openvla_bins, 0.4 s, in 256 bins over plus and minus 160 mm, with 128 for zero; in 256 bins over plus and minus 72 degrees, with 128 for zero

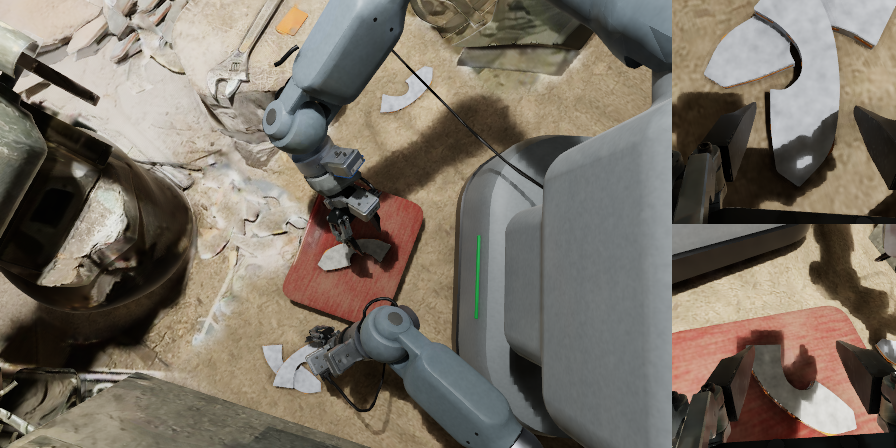R 67 33 884, 44 66 60, -60 72 -34, 62. L -49 301 1009, -47 37 80, -50 -86 10, 69. Camera 1058, -1 -9 -100

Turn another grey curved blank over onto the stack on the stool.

128 128 128 128 128 128 160 128 129 134 128 128 128 175
